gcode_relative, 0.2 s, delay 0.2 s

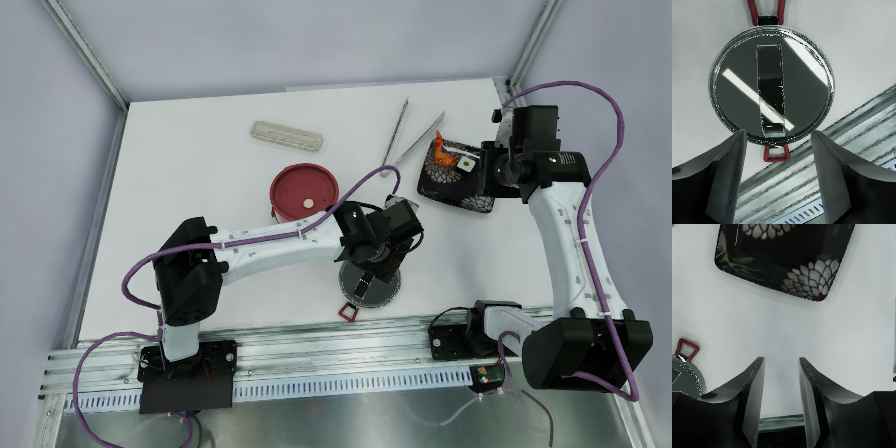R 262 -331 209, 58 -5 -81, -10 -99 -1, 30. L 152 -97 105, 29 -28 -91, -61 -79 5, 55. Camera -151 -8 888, 46 -2 -89, -7 -100 -2

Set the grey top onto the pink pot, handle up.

T1 G91 G1 X0.0 Y0.0 Z0.0 A-0.1 B-0.2 C-0.1 S30.3
T2 G91 G1 X-0.2 Y0.1 Z-0.5 A0.0 B0.0 C0.0 S54.5
